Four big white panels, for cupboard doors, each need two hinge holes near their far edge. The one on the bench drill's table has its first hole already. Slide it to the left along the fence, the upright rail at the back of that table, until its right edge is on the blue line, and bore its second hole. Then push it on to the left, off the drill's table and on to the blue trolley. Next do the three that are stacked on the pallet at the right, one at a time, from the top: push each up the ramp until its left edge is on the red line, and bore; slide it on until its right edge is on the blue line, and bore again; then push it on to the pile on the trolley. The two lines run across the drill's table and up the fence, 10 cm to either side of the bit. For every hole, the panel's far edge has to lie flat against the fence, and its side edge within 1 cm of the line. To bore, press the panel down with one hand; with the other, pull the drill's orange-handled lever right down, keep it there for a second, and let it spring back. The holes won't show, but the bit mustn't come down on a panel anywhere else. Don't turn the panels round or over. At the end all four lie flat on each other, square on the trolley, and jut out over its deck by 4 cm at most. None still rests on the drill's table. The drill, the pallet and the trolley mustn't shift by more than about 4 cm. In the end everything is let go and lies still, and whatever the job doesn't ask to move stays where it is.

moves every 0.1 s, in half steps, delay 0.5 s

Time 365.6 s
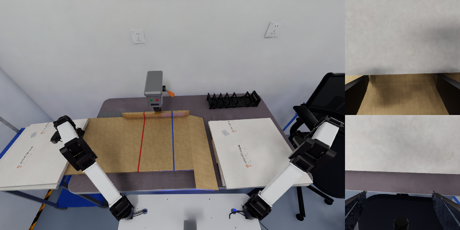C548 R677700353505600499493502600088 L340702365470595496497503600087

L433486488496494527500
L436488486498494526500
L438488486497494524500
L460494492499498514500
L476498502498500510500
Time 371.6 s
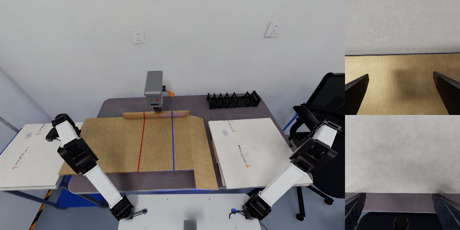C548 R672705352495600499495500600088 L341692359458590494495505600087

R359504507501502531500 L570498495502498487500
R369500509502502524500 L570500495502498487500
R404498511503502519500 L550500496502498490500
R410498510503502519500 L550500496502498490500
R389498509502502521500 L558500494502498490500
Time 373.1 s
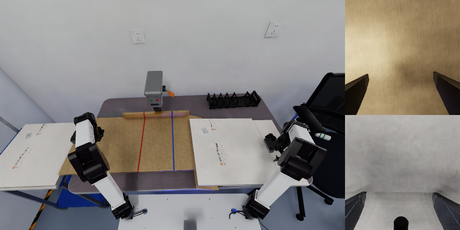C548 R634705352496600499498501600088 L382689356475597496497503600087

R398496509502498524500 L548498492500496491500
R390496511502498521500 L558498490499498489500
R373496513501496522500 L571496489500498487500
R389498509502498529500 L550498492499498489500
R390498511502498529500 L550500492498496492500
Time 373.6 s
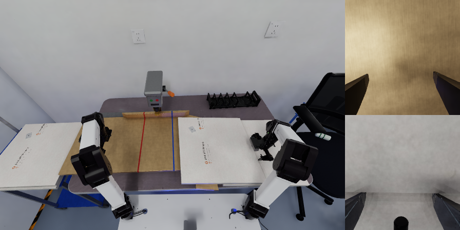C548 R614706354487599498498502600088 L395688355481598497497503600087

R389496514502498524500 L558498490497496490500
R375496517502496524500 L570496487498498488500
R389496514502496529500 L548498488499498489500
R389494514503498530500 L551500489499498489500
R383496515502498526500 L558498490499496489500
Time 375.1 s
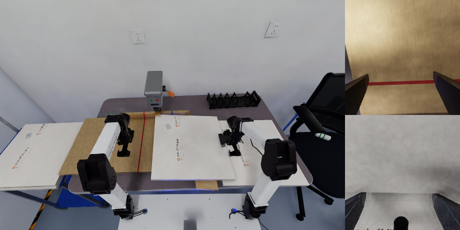C548 R574705361494600497498503600088 L432688352497600498498502600087

R433488502499496523500 L531510495
R436488503500496521500 L533510494
R437488502501494522500 L526508493
R440488502502494521500 L521508493
R443490503501496520500 L520508494
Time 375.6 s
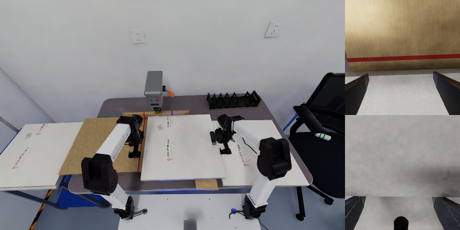C548 R561703362488599498498502600088 L445690352499600498498501600087

R443490503500496521500 L517506493
R443490503500494521500 L517506493
R443490503502494521500 L517506493
R445490502502496521500 L512506493
R447492503502496521500 L505504493
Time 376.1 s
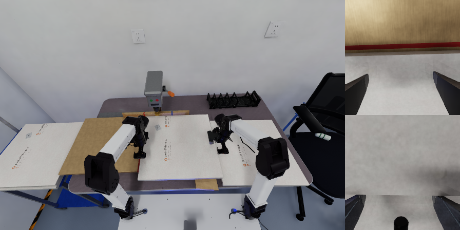C548 R558702362488599498498502600088 L451691352499600499497501600087

R452492503502494521500 L501502493
R452492503502494521500 L501502493
R452492503502496521500 L501502493
R452492503502496521500 L501502493
R452492503502494521500 L501502493
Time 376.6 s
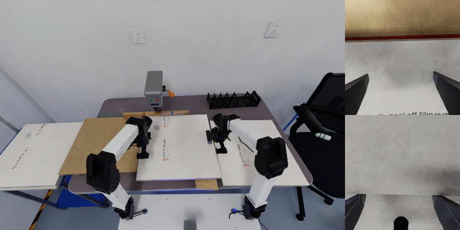C548 R556701362488599497498503600088 L454692352499600499497501600087

R452492503502494521500 L501502493
R452492503502494521500 L502502495
R452492503502496521500 L502502495
R452492503502496521500 L503500496
R452492503502494521500
R452492503502494521500
R452492503502494521500
R452492503502494521500
R452492503502494521500
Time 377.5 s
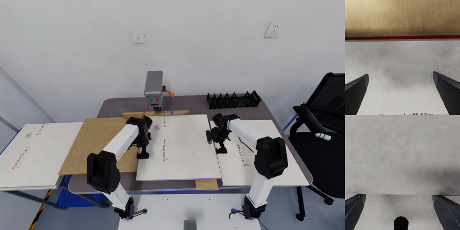C548 R556701362488599497498502600088 L454693351499600497496503600087

R452492503502496521500
R452492503502496521500
R452492503502494521500
R471468504507500530500 L500520500
R489444508512508539500 L500538500
R496440509514510538500 L501540502
R482440512513512534492 L501530506
R472438515514514526492 L501524506
R470442516514514522495 L500524504
R467440520514516522490 L500522504
R459438522512516523491 L499520503
R458438523512514523495 L499520503
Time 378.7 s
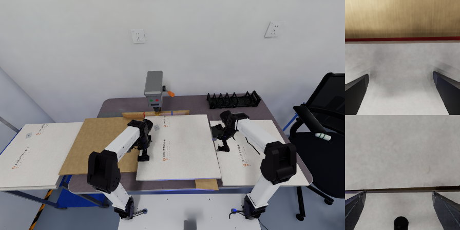C548 R555694363472596504502497600088 L454698350499600496496504600087

R457436521514516522491 L501520502
R457434521515518524491 L501520502
R459434522515516524495 L499520503
R459432524515516524490 L499520503
R456430524513518525491 L499520503
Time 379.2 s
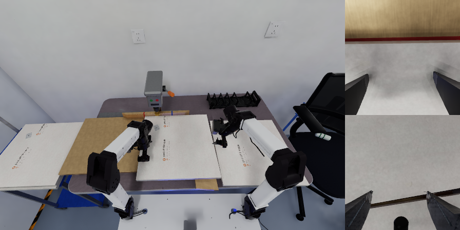C548 R549679366457588517515488598072 L454698351499600498496502600087

R458432523513516525495 L501520502
R460430523515516524490 L501520502
R459428524515518524491 L501520502
R460430523515516524495 L499520503
R461430525517518523490 L501520502
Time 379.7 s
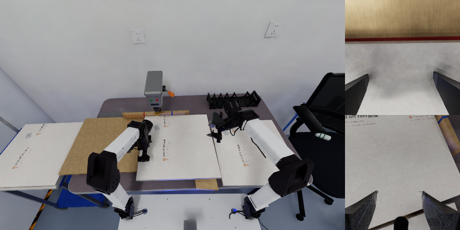C548 R540666370447579531529483594057 L454698351499600498496502600087

R461426525517520523491 L501520502
R464428526517518523495 L499520503
R466426525517518523490 L501520502
R464424526515520524491 L501520502
R464426526515518524495 L499520503
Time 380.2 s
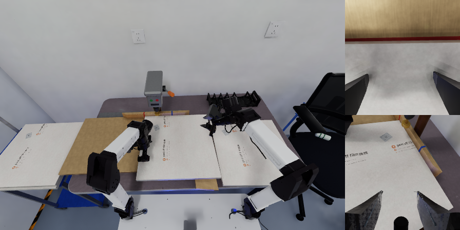C548 R531652374439566544543481588043 L454698351499600498496502600087

R465428528515520524490 L499520503
R462428527516520526491 L501520502
R466430525515518524495 L501520502
R461432530516520526491 L499520503
R455434535517522527491 L499520503
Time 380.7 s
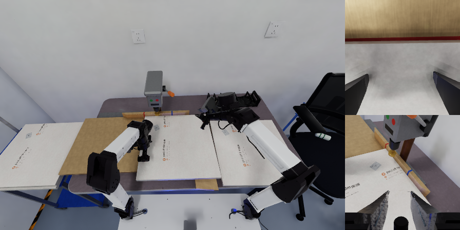C548 R522637377436551557556480580028 L454698351499600498496502600087

R462444531515520524495 L501520502
R461448537516518526500 L499520503
R454450545517520527500 L499520503
R458458540515518524500 L501520502
R457466543515518524500 L501520502
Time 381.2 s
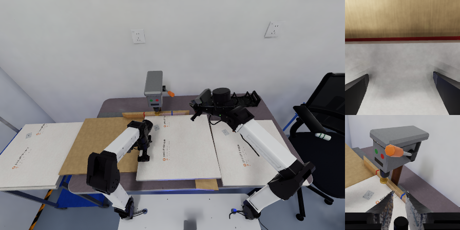C548 R513624382437535569569483571013 L454698351499600498496502600087

R454466550517520527500 L499520503
R453474548516518526500 L501520502
R453478548516518526500 L501520502
R452472550517520527500 L499520503
R455474547516518526500 L499520503
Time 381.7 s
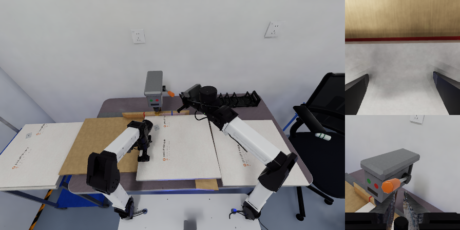C548 R502616390442518579579488560010 L454698351499600498496502600087

R476514522509512518500 L501520502
R497546499506506511500 L501520502
R503530494504504507500 L499520503
R503546494 L499520503
R502570492 L501520502
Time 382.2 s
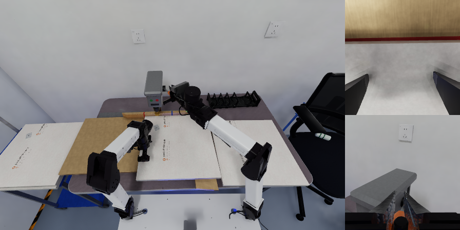C548 R489613401451501587587495549010 L454698351499600498496502600087

R503560496 L501520502
R503570501496506500500 L499520503
R502590499495504498500 L499520503
R502594499494506497500 L501520502
R502602504493506495500 L501520502
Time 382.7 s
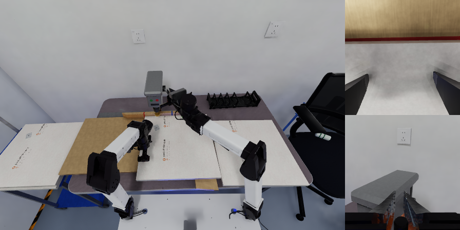C548 R487620400453493588588499547010 L454698351499600498496502600087

R503614505492504493500 L501520502
R504620507492504493500 L499520503
R500584504493502495500 L499520503
R499572503495502498500 L501520502
R500580500 L501520502
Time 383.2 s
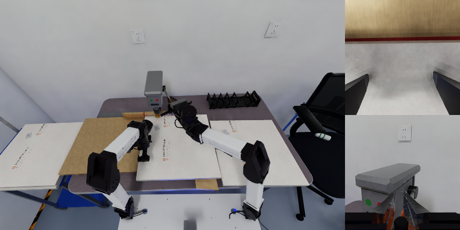C548 R488630396453489588588500547010 L454698351499600498496502600087

R497598499 L499520503
R495582498493500495500 L499520503
R496588502489500492500 L501520502
R499592503488502490500 L501520502
R497598504487502489500 L501520502
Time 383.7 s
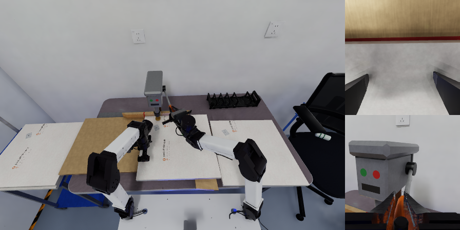C548 R489646397455491589589500545010 L454698351499600498496502600087

R496592502486500487500 L499520503
R498592501484500488500 L499520503
R498590501484502486500 L501520502
R497592504484502486500 L501520502
R497592504483502484500 L499520503
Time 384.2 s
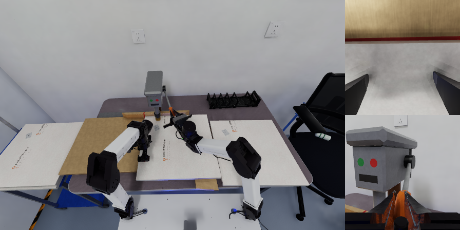C548 R490653397455485588589502545012 L454698351499600498496502600087

R496594502483502484500 L499520503
R496598502482500483500 L501520502
R496602502479500482500 L501520502
R495602503478500480500 L501520502
R492604502477500478500 L499520503
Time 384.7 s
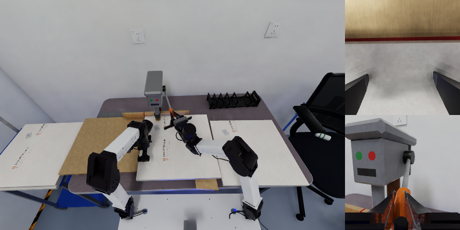C548 R490657398456483588589502545012 L454698351499600498496502600087

R492604502475500479500 L501520502
R492602502475500479500 L501520502
R492604502475500479500 L501520502
R492604502475500479500 L501520502
R492604502475500479500 L499520503
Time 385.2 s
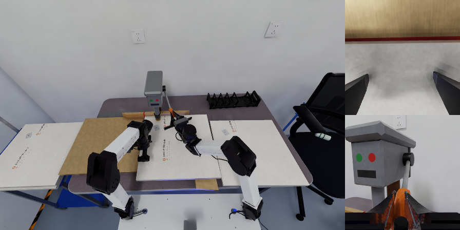C548 R491657397456480588589503545012 L454698351499600498496502600087

R492604502474500477500 L499520503
R492604502474500477500 L501520502
R492604502474500477500 L501520502
R492604502474500477500 L499520503
R492604502474500477500 L499520503
R492574502474500477500 L501520502
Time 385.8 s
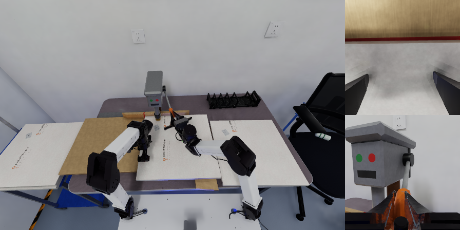C548 R491657397456479587589504545012 L454698351499600498496502600087

R492544502474500477500 L501520502
R494518501478500480500 L499520503
R493514499484500486500 L501520502
R497492490488498490516 L501520502
R504472482492498493516 L499520503
R510458476493500495509 L499520503
R517480464486494482518 L501520502
R525494448483486473517 L501520502
R539506450482478471516 L499520503
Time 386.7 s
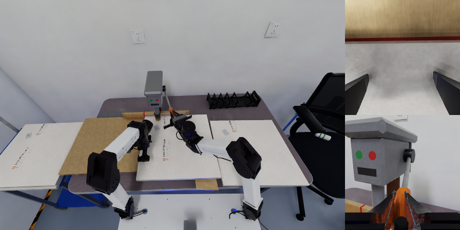C548 R490655397455490589589500545015 L454698351499600498496502600087

R546522459481478469508 L499520503
R555540471480478467508 L501520502
R556542473483476468505 L501520502
R558542476483476468506 L501520502
R558540476483476468500 L499520503
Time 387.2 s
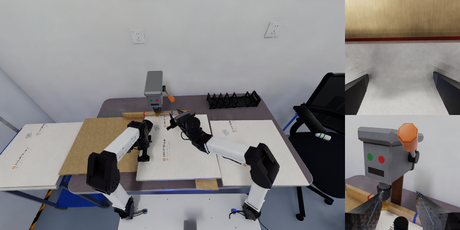C548 R494648388448505585585493552045 L454698351499600498496502600087

R558538473483476468506 L499520503
R558536473484476470500 L501520502
R558534476486476469506 L501520502
R558536476486474469500 L501520502
R559536475486474469506 L499520503
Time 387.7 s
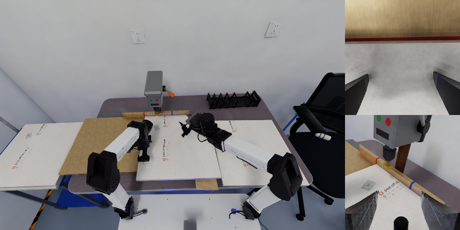C548 R507656382439531573572484567056 L454698351499600498496502600087

R559536475484474470500 L501520502
R558538476484474470506 L501520502
R558542473483474468500 L501520502
R561540474483474468506 L499520503
R561540474483474468500 L499520503
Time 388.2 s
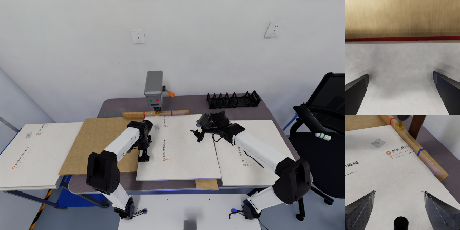C548 R523667376439560552551480583066 L454698351499600498496502600087

R561540474483472468506 L501520502
R562542476483472468500 L501520502
R565542477485474467506 L499520503
R565542477485474467500 L499520503
R563540478485474467506 L501490502
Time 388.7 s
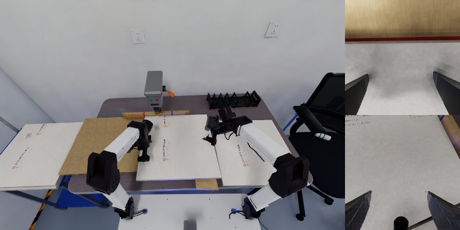C548 R538676370449580530529484594075 L454698351499600498496502600087

R561542479482474466500 L501460502
R538526486490484478500 L500464500
R517542493496490488500 L498482496
R505560497499494494500 L498498496
R504570503500496496500
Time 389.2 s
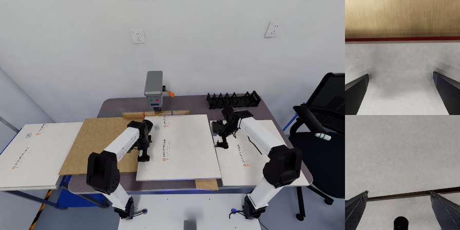C548 R552684365464593510509493599083 L454698351499600498496502600087

R474540507
R446512509
R429498506
R428498505
R403498502500498509500
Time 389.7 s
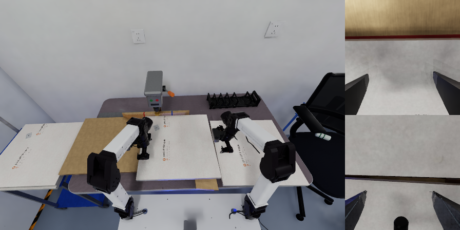C548 R560697360479598497496503600087 L454694351499600497496503600087

R377496500500494521500
R363494498501494527500
R385494498499496528500
R390494498498496526500
R389494500498496522500
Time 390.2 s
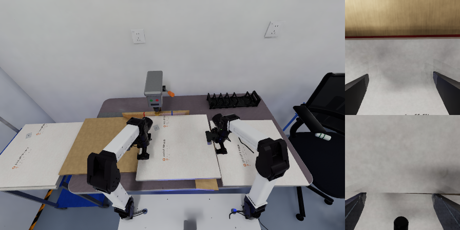C548 R555700361490600498498502600087 L454694351499600497496503600087

R377494500500496521500
R391494499502496524500
R388494503500496525500
R388494507498496522500
R377494507500496521500
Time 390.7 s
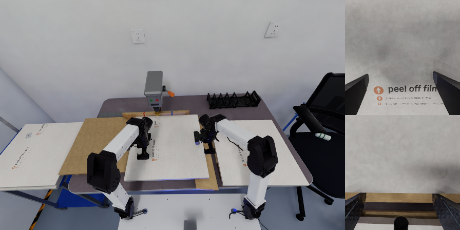C548 R539700361490600498497502600087 L454694351499600497496503600087

R389494505502496524500
R387494506502496524500
R384494508501496522500
R379496508501496522500
R391494504502496524500
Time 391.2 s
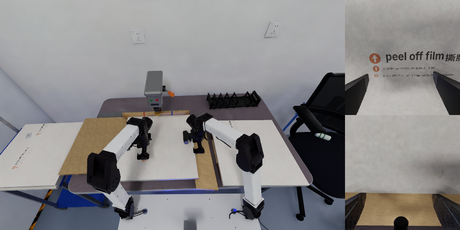C548 R524700362491600498497502600087 L454694351499600497496503600087

R397494503500496530500
R408494502499496528500
R413496499499496528500
R415496498500496530500
R417494497500496530500
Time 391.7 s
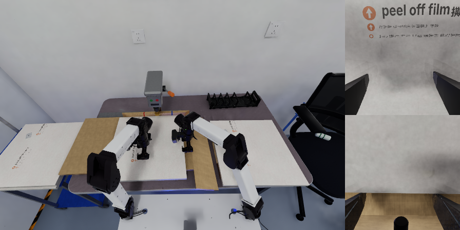C548 R509700365490599498497501600087 L454694351499600497496503600087

R419494498498496530500
R421494497499496528500
R423492496499496528500
R425492495499496528500
R427492496499496528500
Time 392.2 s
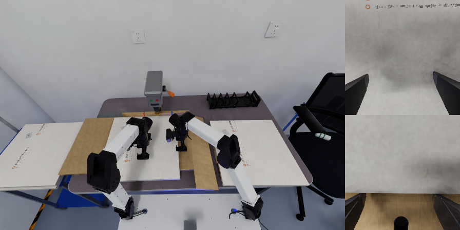C548 R501700366486599499497501600087 L454694351499600497496503600087

R432494496498496526500
R435494494499496523500
R442492493499496523500
R444492493499496523500
R444492493499496523500
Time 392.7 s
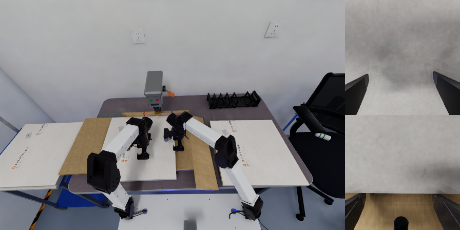C548 R496701367482598499497501600087 L454694351499600497496503600087

R444492493499496523500
R444492493499496523500
R444492493499496523500
R444492493499496523500
R463470495505504531500 L500516500
R483448498511510542500 L500534500
R492438502513512541500 L500538500
R492428515515514537492 L501530502
R505430522515520528492 L501526502
R504440520512518523495 L500524500
